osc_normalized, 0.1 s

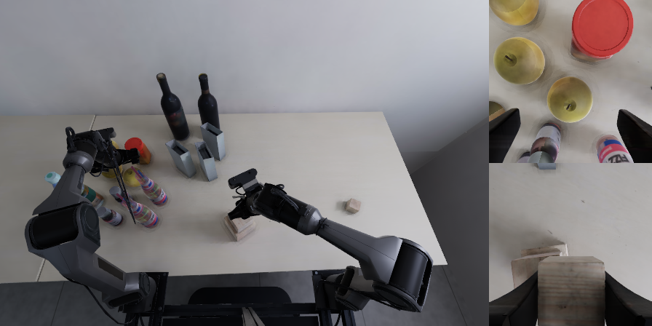R 230 -28 183, 30 14 -94, 45 -89 1, 49. L 389 421 140, 23 7 -97, 27 -96 0, 99. Camera -3 9 861, 48 -3 -88, -1 -100 2

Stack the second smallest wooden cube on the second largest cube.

[-0.032, 0.033, -0.036, 0.001, -0.001, 0.037, 0.87, 0.000, 0.000, 0.000, 0.000, 0.000, 0.000, -1.00]
